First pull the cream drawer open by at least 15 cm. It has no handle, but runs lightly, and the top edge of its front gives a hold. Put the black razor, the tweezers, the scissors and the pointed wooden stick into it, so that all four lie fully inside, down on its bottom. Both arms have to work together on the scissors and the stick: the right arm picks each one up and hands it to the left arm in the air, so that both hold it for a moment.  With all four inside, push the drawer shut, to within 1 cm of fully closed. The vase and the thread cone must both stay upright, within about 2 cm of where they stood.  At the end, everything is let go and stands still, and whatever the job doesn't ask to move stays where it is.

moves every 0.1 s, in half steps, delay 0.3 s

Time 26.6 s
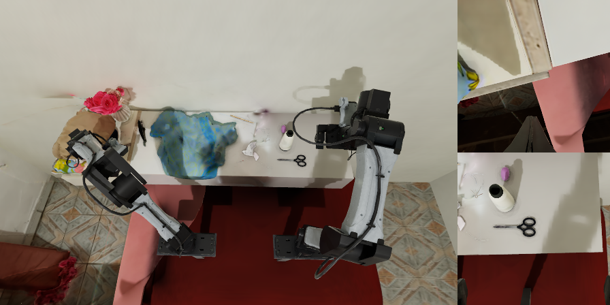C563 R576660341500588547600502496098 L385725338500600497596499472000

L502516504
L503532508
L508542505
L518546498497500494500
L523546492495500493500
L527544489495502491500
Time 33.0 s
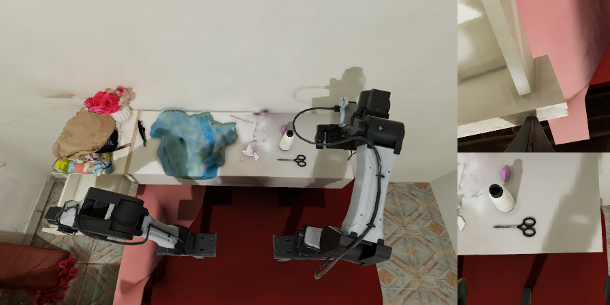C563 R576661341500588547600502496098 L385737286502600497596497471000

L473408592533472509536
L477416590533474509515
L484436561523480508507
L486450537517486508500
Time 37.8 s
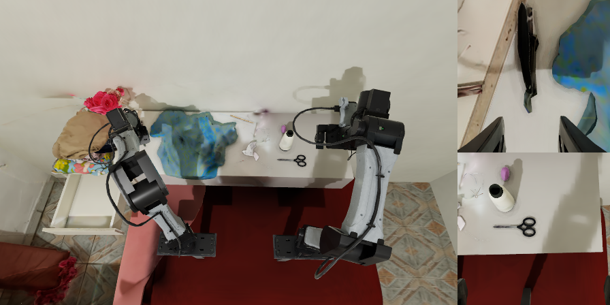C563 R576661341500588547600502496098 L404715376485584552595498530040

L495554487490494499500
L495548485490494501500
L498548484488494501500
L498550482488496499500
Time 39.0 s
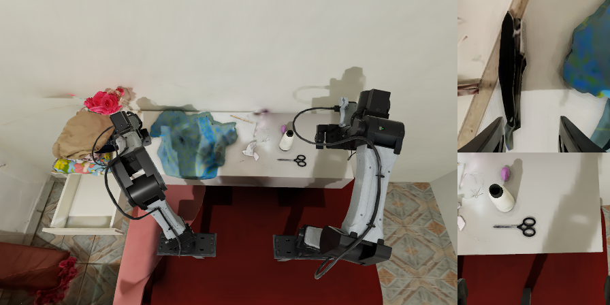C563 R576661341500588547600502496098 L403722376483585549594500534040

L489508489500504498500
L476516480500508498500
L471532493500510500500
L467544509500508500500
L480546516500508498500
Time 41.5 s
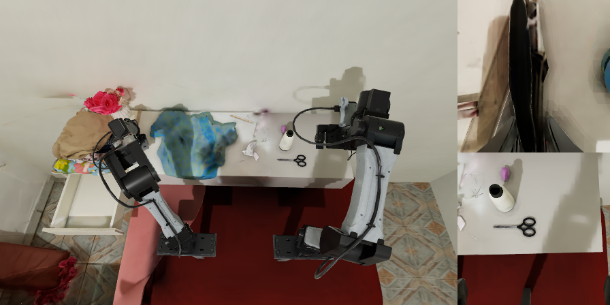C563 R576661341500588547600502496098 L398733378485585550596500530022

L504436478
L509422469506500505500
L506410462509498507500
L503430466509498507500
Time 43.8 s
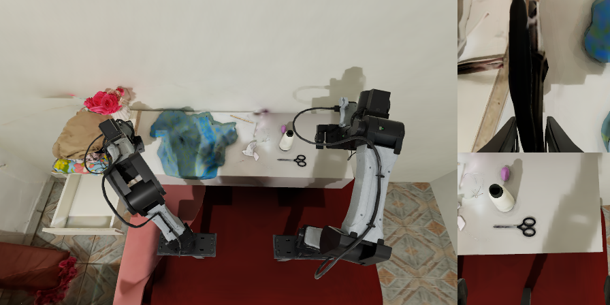C563 R576661341500588547600502496098 L398720366485587548595499530022

L480468436498516502500
L480466438500516504500
L488474463502514504500
L486470462502516504500
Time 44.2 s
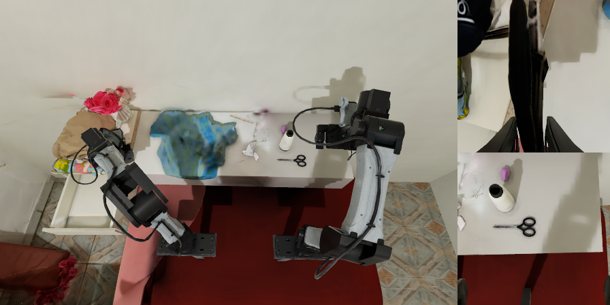C563 R576661341500588547600502496098 L394714352487589545596500528022

L484470454500516502500
L472462441500514504500
L471460469503512508500
L460456476505516511500
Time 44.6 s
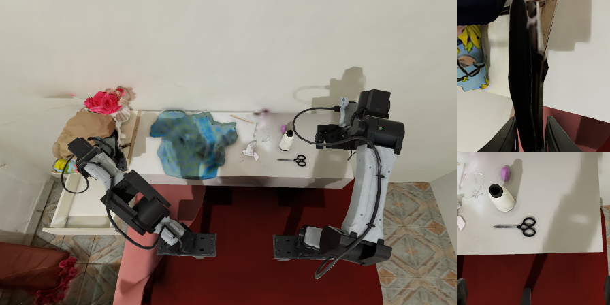C563 R576661341500588547600502496098 L392711341489590542597500524022

L453458469503516508500
L442462452503516508500
L454474473503514508500
L448494481502516504500
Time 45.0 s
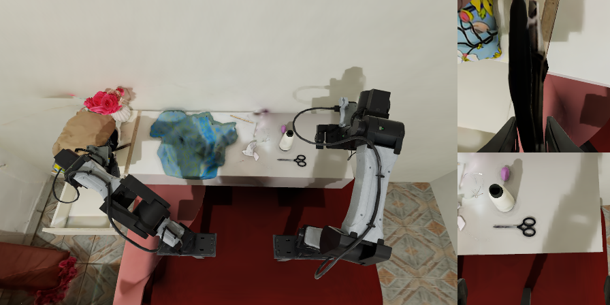C563 R576661341500588547600502496098 L388708331491591540598500520022

L438508480498518502500
L421516468496516502500
L441512482498514502500
L438518492500514502500
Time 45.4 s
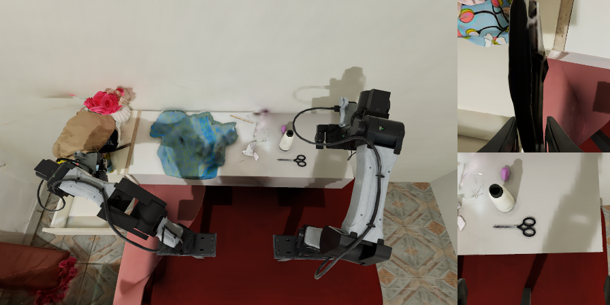C563 R576661341500588547600502496098 L380704322490592539599504516022

L430526497500514502500
L414538492498514502500
L440532496498510500500
L440532498498512500500
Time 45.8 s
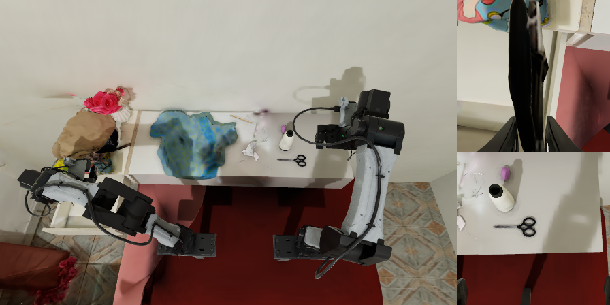C563 R576661341500588547600502496098 L372706318491593537599505511022

L430532499498512502500
L414546496496510502500
L440542496496508500500
L440544496496508500500
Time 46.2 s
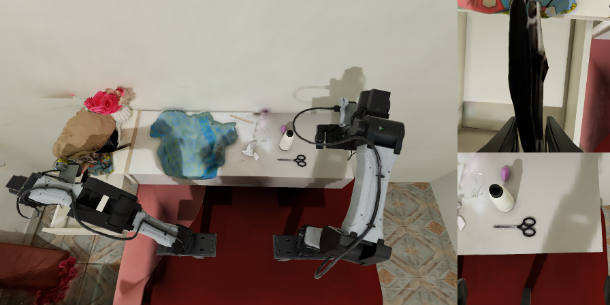C563 R576661341500588547600502496098 L361711315493593536600506506022

L428542495496508502500
L414552492494510501500
L441548490494508499500
L450560493494506499500
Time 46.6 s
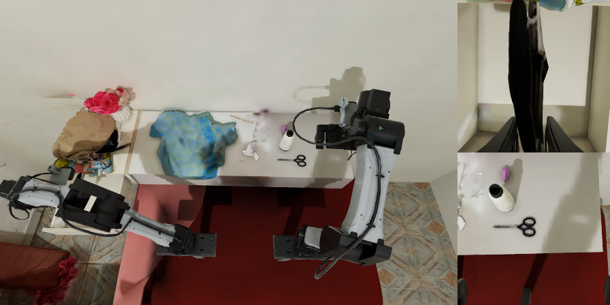C563 R576661341500588547600502496098 L351716314493594534600506502022

L450568497496506500500
L444582497496506500500
L458600498496504498500
L472604499
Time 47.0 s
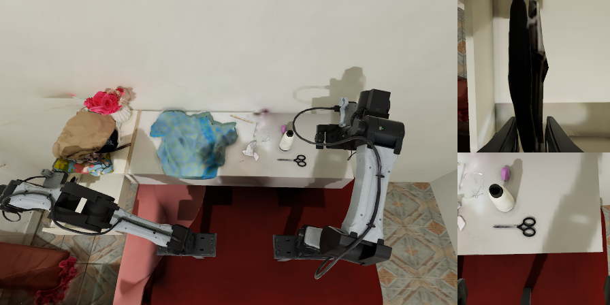C563 R576661341500588547600502496098 L343722313494594532600506499022

L480594504
L494578503
L506582501497502492500
L510582501497500492500
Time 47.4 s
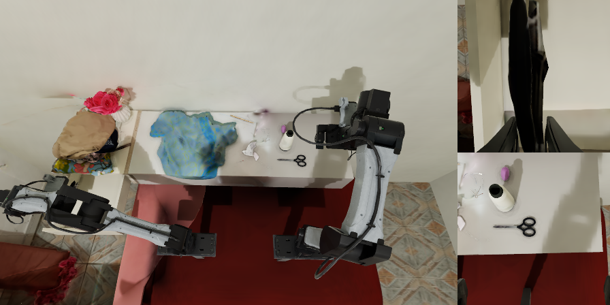C563 R576661341500588547600502496098 L336735313492594532600509497022

L510582501497500492500
L512576501497500490500
L512570501499500490500
L512564501499500492500
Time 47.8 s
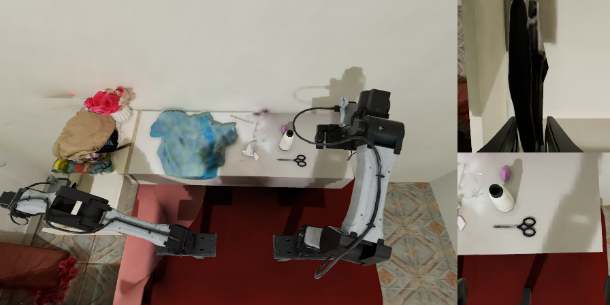C563 R576661341500588547600502496098 L335741313492594532599510497022

L512562501499500492500
L512562501499500492500
L512564501499500492500
L514560501499500490500
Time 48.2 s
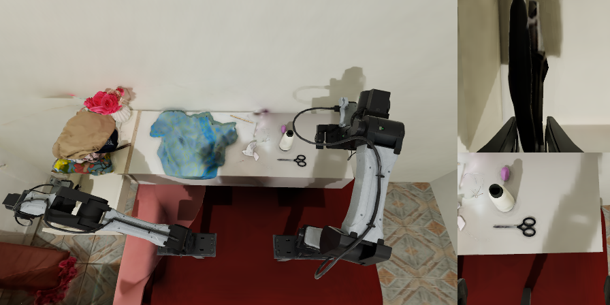C563 R576661341500588547600502496098 L335745313492594532600509497022

L514554501497500490500
L512548501499500492500
L512544501499500492500
L512542501499500492500
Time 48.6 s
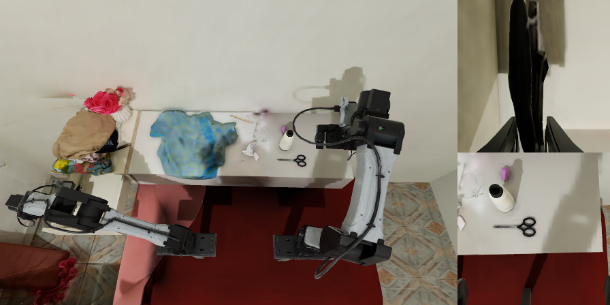C563 R576661341500588547600502496098 L335747313492595532600509497022

L512542501499500492500
L510536501499500494500
L506522503
L502506504
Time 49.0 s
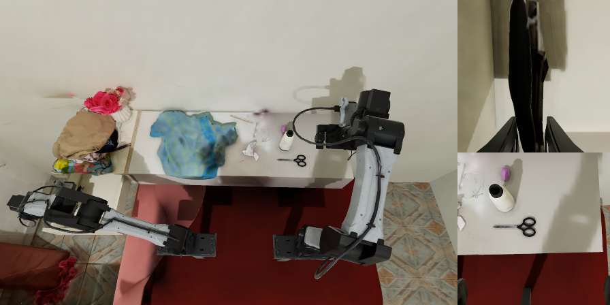C563 R576661341500588547600502496098 L336749312493595531600508497022

hold
hold
L500500502500500500520
L500500500500500500520
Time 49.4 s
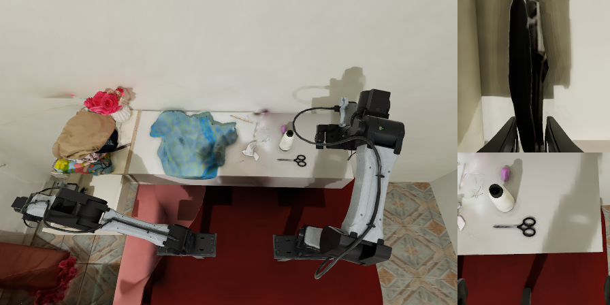C563 R576661341500588547600502496098 L337753312495595531600506497022

L500500500500500500512
hold
hold
hold
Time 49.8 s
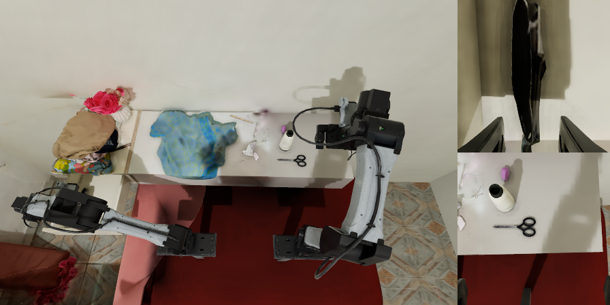C563 R576661341500588547600502496098 L337753312495595531600506497041

L500478500
L500458500
L500418498
L492378499
L490336503503498514494
L475348508504498522494
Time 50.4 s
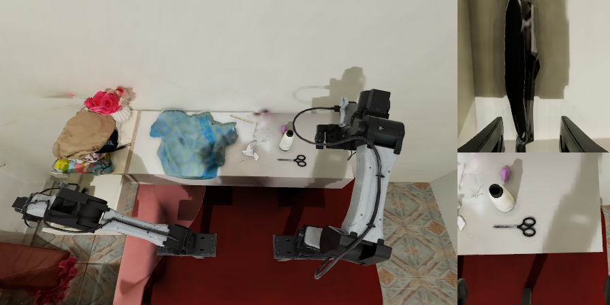C563 R576661341500588547600502496098 L339753312499595530600502497041

L483336508504498524493
L511366507502480516500
L533386507503464514500
L557406512503452512500
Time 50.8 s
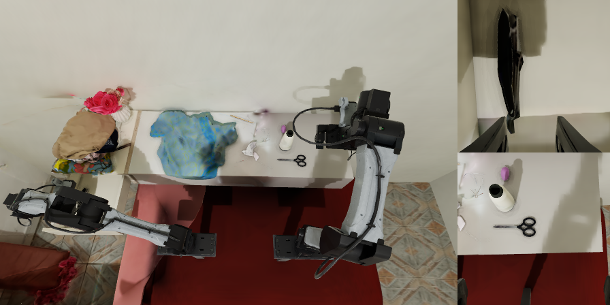C563 R576661341500588547600502496098 L342740311501595530600500497035

L573424517501446508500
L555446513502458504500
L555450509502456504500
L562452506501452508500
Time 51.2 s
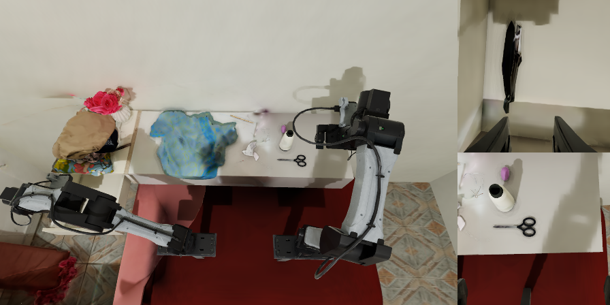C563 R576661341500588547600502496098 L348727312491595530599505512032

L552454505499460508500
L551446509501458510500
L558450508501452512500
L552458503501460508500
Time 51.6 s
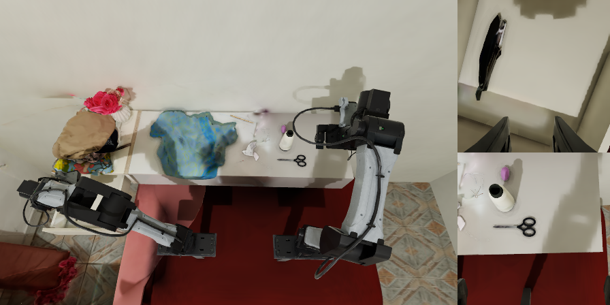C563 R576661341500588547600502496098 L359724314485595527595505532032

L552452507503456512500
L558454508503450514500
L548460505501458512500
L541458512505454515500
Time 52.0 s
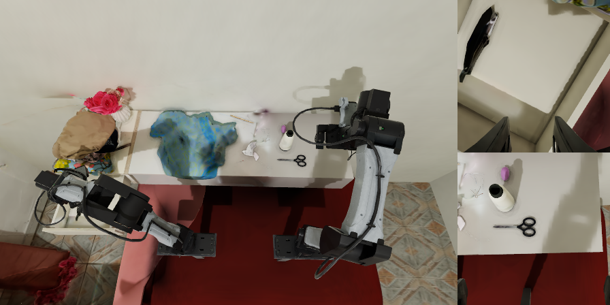C563 R576661341500588547600502496098 L368721316478595524587508548032

L543462514504448517500
L554464527504442518500
L545460536506438523500
L532464541508434525500
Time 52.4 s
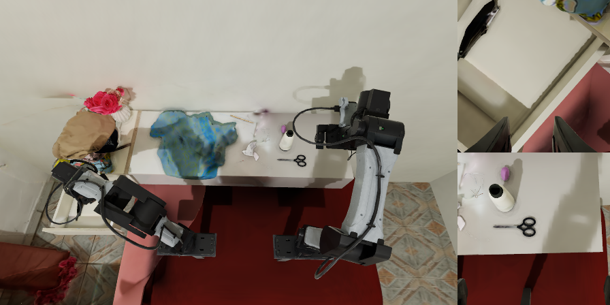C563 R576661341500588547600502496098 L377718319471594519576511564032

L524470543509432527500
L511472549511430527500
L503476557511430527500
L487476567513430529500
